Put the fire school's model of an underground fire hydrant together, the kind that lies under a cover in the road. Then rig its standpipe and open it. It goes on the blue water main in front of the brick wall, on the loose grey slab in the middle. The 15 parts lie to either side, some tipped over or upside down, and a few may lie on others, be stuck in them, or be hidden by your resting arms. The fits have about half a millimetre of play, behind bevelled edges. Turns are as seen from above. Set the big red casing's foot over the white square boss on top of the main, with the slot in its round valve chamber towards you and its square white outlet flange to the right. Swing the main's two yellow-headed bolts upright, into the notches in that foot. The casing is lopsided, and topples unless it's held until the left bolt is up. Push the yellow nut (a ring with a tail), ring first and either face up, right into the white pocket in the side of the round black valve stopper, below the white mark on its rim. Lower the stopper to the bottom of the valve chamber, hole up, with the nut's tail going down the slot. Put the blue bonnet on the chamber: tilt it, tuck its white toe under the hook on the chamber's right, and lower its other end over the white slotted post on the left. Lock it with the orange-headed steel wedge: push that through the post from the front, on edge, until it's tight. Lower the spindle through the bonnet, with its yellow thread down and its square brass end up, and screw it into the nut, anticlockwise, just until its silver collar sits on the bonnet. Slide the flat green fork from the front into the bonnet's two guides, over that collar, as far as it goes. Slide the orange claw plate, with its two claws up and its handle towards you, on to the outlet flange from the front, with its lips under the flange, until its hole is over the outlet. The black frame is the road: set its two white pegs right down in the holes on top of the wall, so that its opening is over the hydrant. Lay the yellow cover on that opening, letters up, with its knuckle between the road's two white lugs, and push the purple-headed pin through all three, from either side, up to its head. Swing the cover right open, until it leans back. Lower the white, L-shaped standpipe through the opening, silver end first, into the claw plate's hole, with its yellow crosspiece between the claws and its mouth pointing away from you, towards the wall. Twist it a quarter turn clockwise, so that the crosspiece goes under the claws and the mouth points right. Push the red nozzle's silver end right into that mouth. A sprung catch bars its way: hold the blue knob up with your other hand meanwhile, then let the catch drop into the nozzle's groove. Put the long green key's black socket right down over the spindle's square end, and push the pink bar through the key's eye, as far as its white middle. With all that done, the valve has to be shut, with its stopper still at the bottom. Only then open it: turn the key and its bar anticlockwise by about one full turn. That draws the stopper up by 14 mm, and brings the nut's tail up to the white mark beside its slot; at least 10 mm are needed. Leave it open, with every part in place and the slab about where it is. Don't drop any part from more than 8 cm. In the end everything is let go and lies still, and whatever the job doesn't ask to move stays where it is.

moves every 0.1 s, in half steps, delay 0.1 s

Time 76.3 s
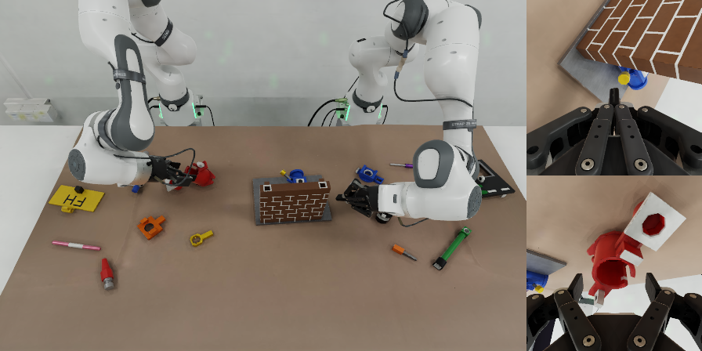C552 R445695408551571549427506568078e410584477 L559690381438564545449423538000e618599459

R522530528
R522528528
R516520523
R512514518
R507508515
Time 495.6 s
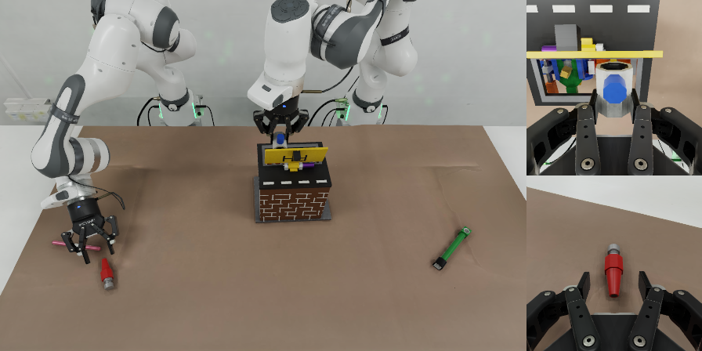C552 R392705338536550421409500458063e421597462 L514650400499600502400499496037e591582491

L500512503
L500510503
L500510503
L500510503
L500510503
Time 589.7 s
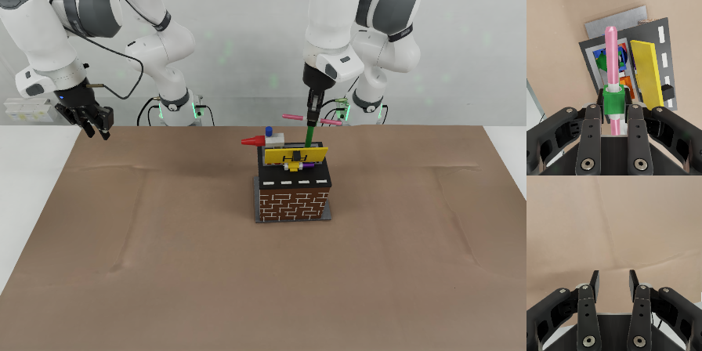C552 R397644398499600500403499523040e398574517 L534634402499600500477500403023e603576500

hold
hold
hold
L500500500
L501500502500500500490
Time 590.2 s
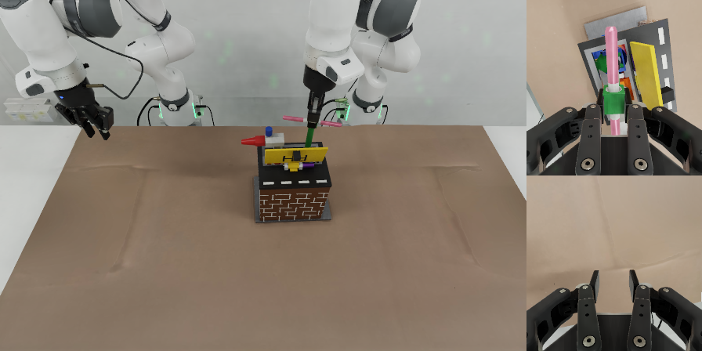C552 R397644398499600500403499523040e398574517 L535635401499600500478500403023e603576500

L501500502500500500537
L501500502500500500537
L501500502500500500537
L502498503502500499527
L501496504502500499515
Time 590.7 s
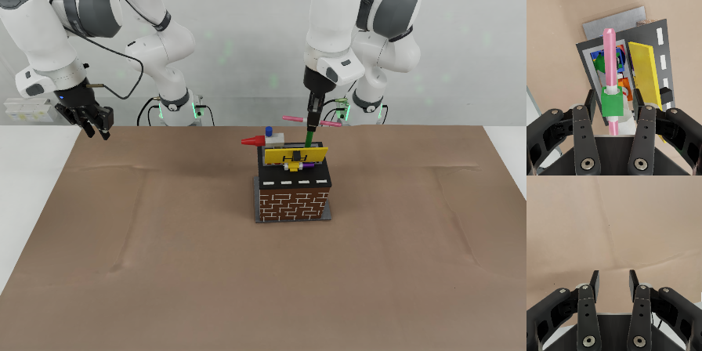C552 R397644398499600500403499523040e398574517 L535636401499600500478500402051e603576500

L501496504
L501496504
L501496504
L501498504
L501498504
hold
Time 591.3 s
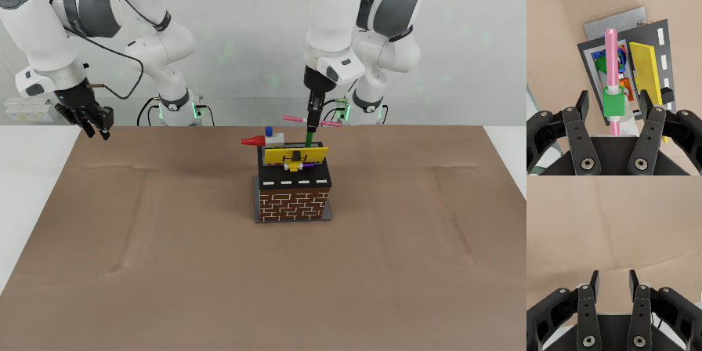C552 R397644398499600500403499523040e398574517 L535635401499600500478500402060e603576500

hold
hold
L499486498
L499474498
L498456497
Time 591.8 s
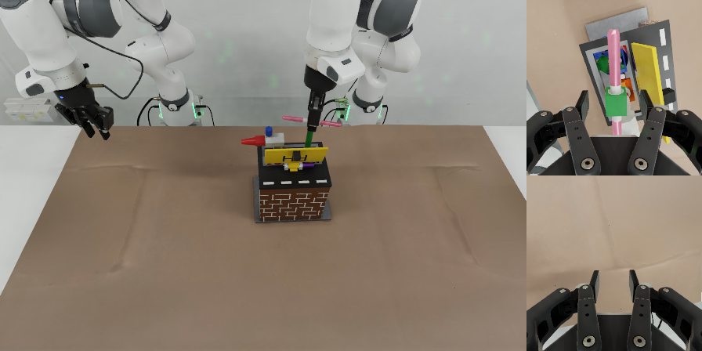C552 R397644398499600500403499523040e398574517 L535635402499600501478500402060e603576500

L496442495
L503432498
L510428500
L528432506
L547436511
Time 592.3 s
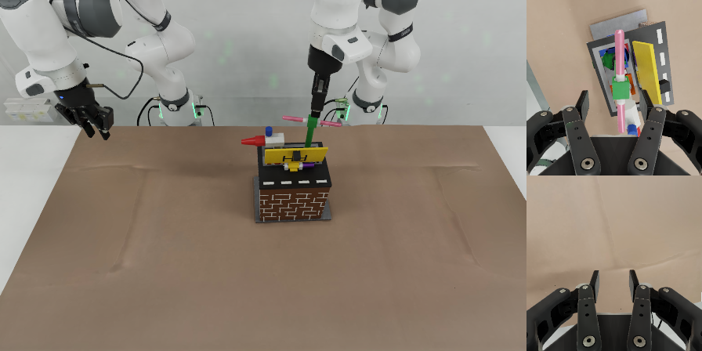C552 R397644398499600500403499523040e398574517 L537624404499600501478500402060e604576500

L568448518
L580456524
L574470523
L567486523
L544500516
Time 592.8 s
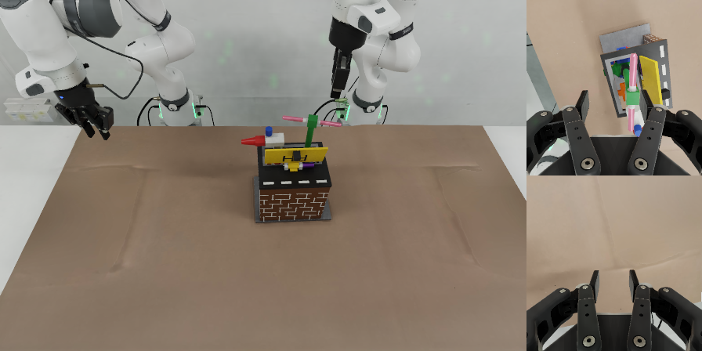C552 R397644398499600500403499523040e398574517 L547613407500600500480500402060e607575505

L526510510
L512514503501506502500
L507514499501506502500
L506512495500506500500
L506510495
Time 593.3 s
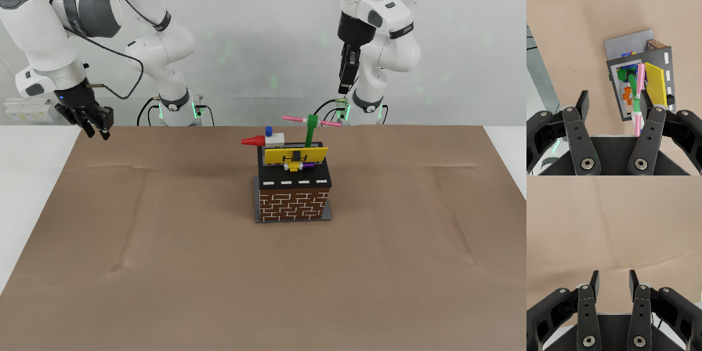C552 R397644398499600500403499523040e398574517 L551613410500600501480501402060e610574508

L503508495
L503504495
L500502497
L499500498
hold
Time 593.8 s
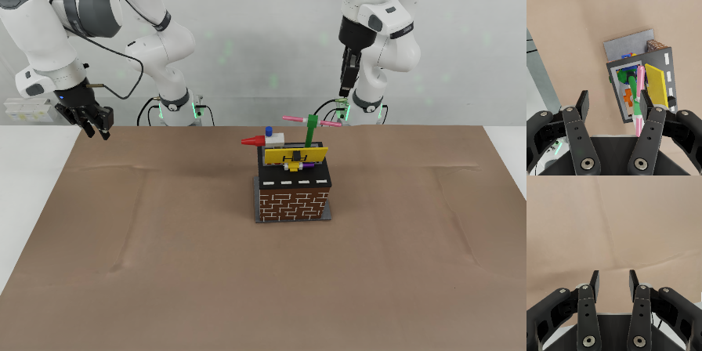C552 R397644398499600500403499523040e398574517 L552614409500600501478501403060e610574508

hold
hold
hold
hold
hold
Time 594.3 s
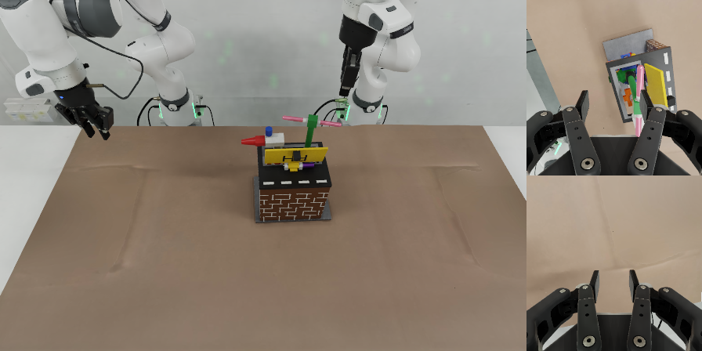C552 R397644398499600500403499523040e398574517 L552614409500600500478500403060e610574508

hold
hold
hold
hold
hold
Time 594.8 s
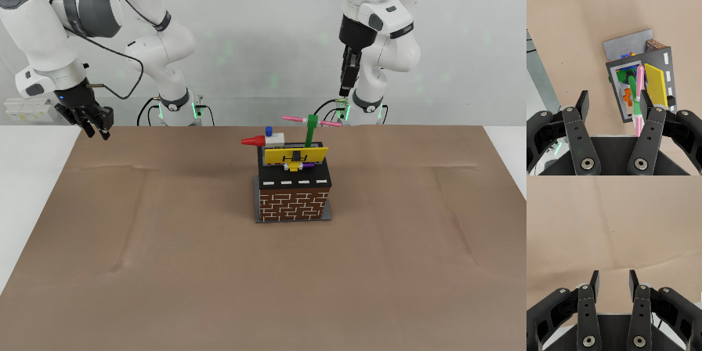C552 R397644398499600500403499523040e398574517 L552614409500600500478500403060e610574508

hold
hold
hold
hold
hold
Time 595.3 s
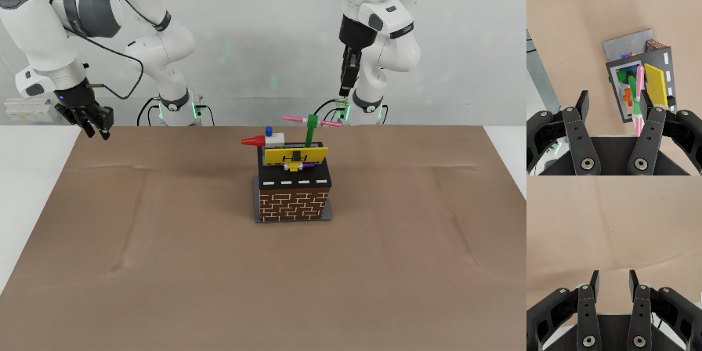C552 R397644398499600500403499523040e398574517 L552614409500600500478500403060e610574508

done
